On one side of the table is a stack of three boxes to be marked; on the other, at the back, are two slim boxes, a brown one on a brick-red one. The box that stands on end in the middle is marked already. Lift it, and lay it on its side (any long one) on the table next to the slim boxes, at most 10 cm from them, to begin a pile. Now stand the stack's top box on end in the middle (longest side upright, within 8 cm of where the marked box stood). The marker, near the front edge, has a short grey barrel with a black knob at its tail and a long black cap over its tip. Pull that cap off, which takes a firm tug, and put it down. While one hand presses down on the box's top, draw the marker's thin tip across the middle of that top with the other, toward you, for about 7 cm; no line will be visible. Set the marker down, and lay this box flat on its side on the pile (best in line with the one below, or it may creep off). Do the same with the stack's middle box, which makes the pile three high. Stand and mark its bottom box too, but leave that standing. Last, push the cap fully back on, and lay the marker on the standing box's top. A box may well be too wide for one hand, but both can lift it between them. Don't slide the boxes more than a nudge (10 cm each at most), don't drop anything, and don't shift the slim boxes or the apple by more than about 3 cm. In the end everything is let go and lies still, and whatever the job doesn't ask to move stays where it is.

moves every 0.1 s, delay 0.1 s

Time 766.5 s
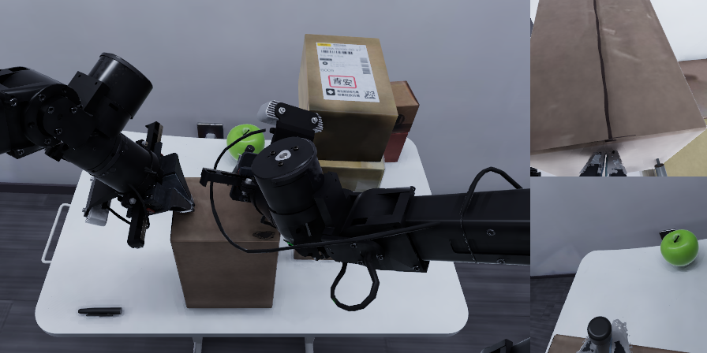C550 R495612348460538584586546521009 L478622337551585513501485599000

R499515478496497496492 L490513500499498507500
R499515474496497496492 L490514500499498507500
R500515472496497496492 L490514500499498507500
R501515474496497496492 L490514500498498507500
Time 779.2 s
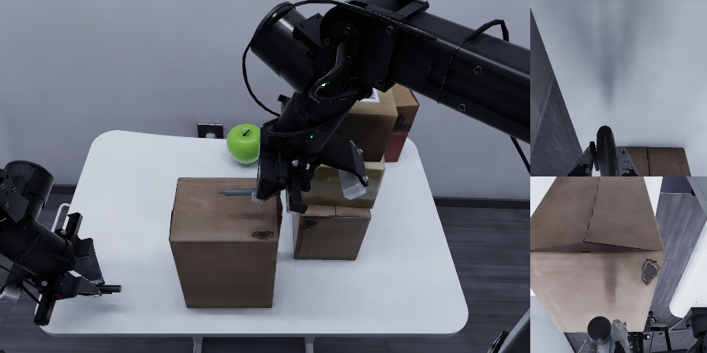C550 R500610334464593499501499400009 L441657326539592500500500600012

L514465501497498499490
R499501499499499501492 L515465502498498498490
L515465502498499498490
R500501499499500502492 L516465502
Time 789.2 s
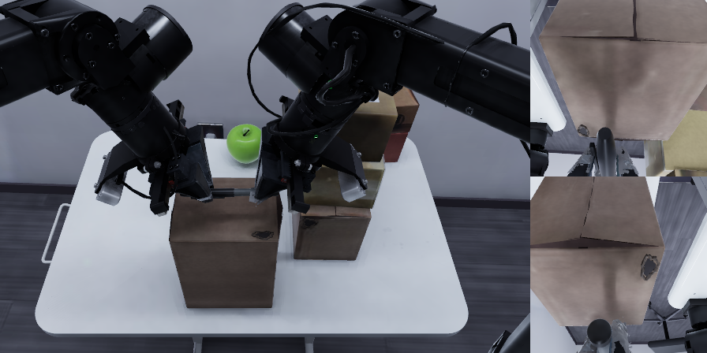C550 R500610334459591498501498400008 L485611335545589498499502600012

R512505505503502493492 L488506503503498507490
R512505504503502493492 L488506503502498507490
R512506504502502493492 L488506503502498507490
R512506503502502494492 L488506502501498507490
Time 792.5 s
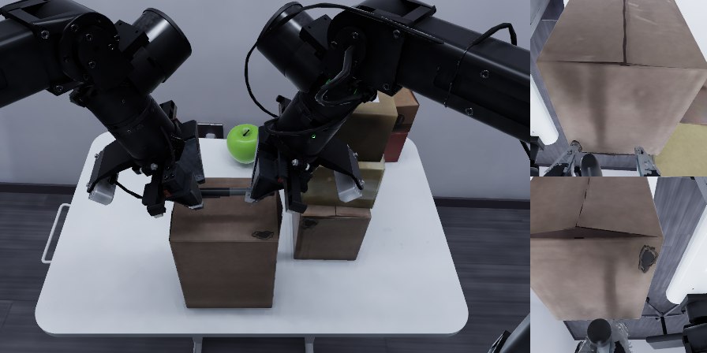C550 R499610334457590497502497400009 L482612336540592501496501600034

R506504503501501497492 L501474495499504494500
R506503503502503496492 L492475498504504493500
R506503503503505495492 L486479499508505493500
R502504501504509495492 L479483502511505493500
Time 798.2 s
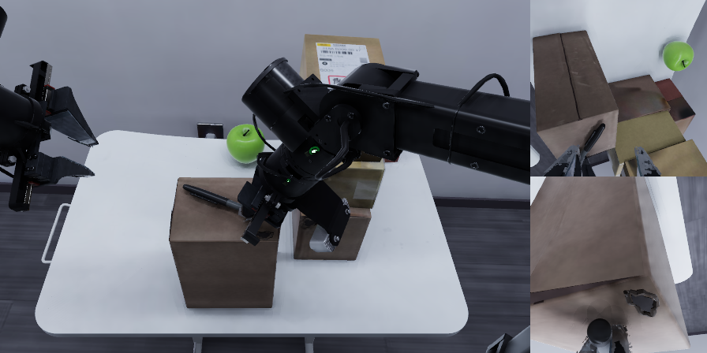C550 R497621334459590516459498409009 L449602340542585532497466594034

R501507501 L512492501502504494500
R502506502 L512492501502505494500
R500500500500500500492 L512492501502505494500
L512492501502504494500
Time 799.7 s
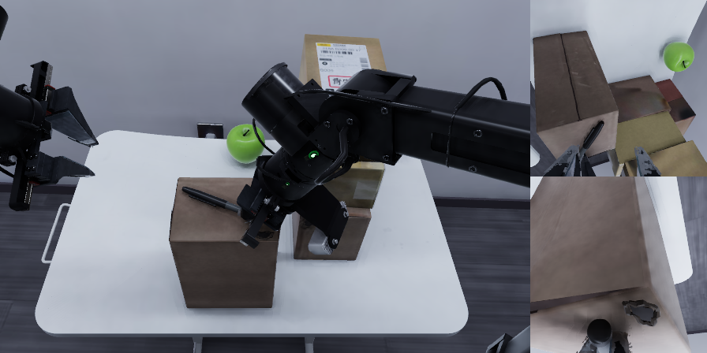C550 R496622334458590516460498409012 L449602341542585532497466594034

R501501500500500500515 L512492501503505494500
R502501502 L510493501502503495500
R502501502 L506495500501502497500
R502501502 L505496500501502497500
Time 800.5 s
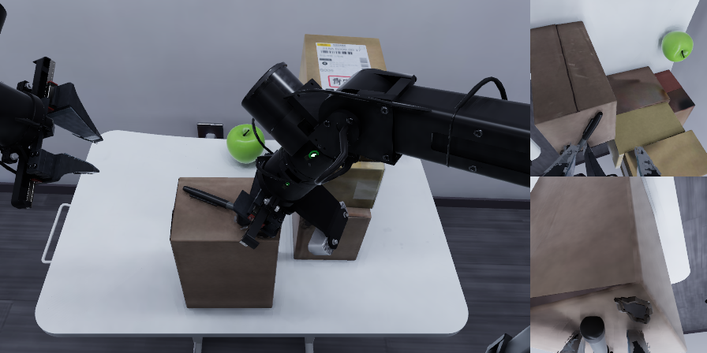C550 R496620334459590516459498409027 L451600341545583533498464593034

R499476497503498499500 L505498500
R500478492506493497500 L505498500
R501482488509489494500 L505498500
R505482490510486494505 L504498500
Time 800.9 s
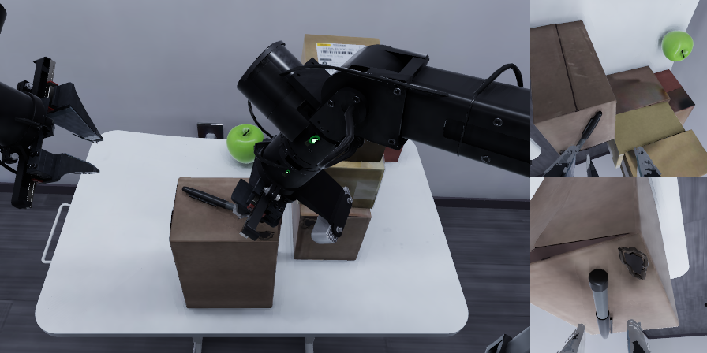C550 R496613332461590520466506406027 L451600341545583533498464593034

R508480493510484494505 L504498500
R510480495511484494500 L504498500
R509482493512484493500 L503498500
R508484494510485494500 L503498501
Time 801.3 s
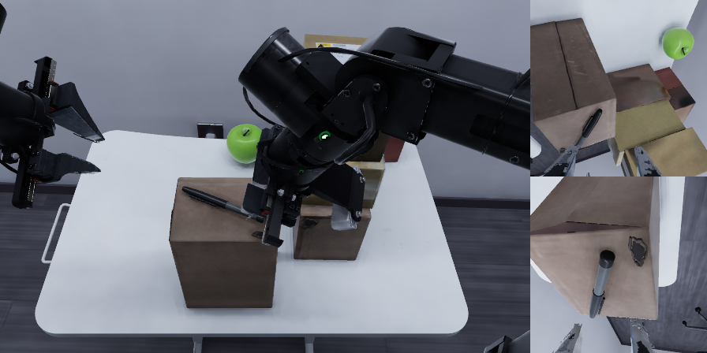C550 R499606330463590525485521403032 L451600341546582532498464593034

R508485496509486495500 L503499501
R506489497507489496500 L503498500
R504492498505492497500 L503498500
R501495499502496499500 L503499500
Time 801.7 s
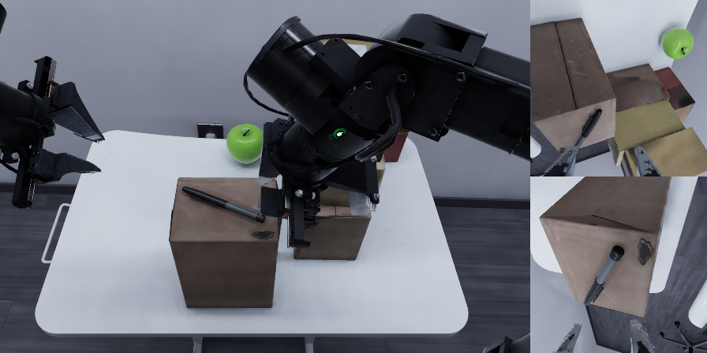C550 R501603329465590527500529404032 L451600341546582533498464593034

R500496500 L502499500
R500497500 L502499500
R500498500 L503498500
R500498500 L503498500
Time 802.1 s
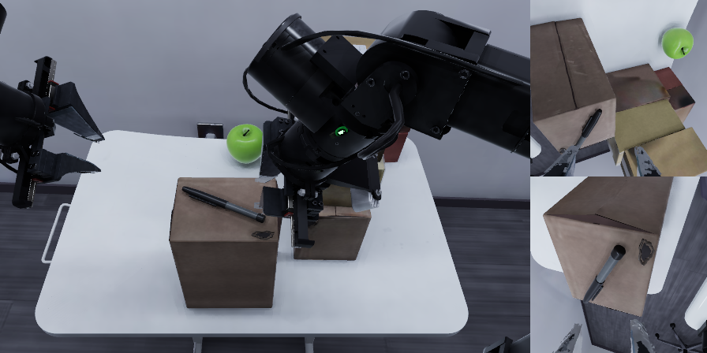C550 R501602329465589527501530404032 L451600341546582533498464593034

R500498500 L503498500
R500498500 L503499500
R500498500 L503498500
R500498499 L503498500
L503498500
L502499500
L502499501
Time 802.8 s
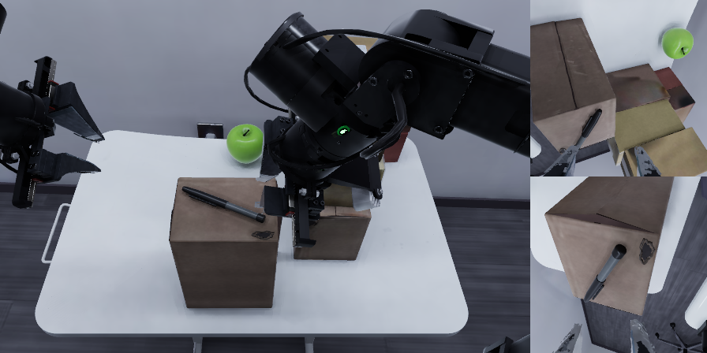C550 R502602329464589527501530405032 L452600341547582532498464593034

L502499500
L502499500
L502499500
L502499500
L502499500
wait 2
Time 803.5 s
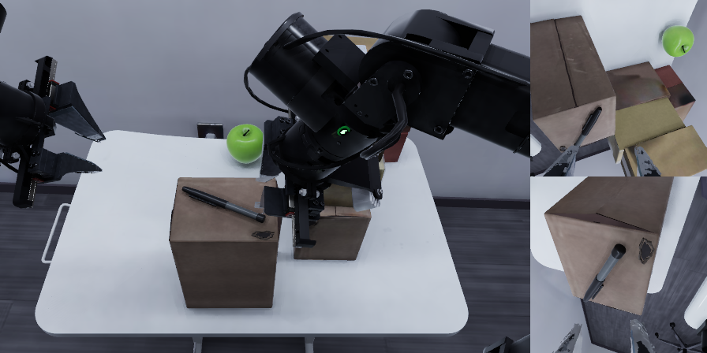C550 R502602328464589527501530405032 L452600341548582532498464593034

hold
hold
hold
hold
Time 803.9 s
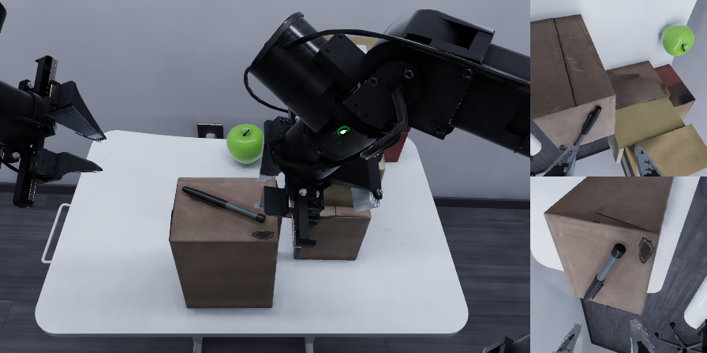C550 R501602328464589527502530405032 L452600341548582532498464593034

hold
hold
hold
hold
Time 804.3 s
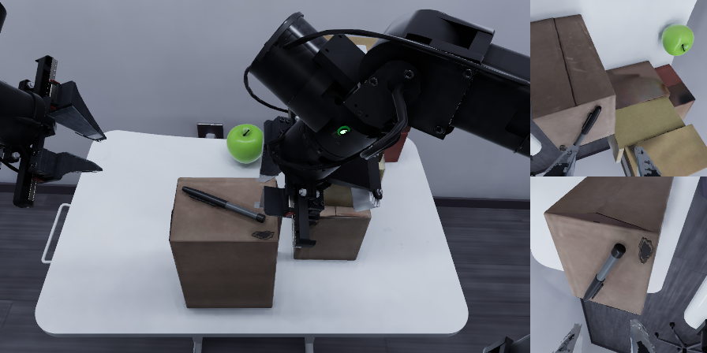C550 R501602328464589527502530405032 L452600341548582532498464593034

hold
hold
hold
hold
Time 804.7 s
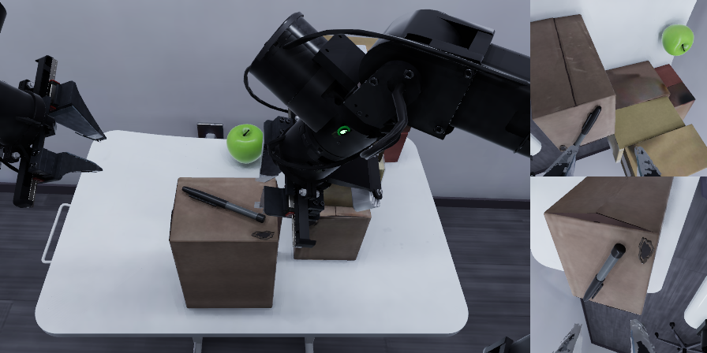C550 R501602328464589527502530405032 L452600341548582532498464593034

done
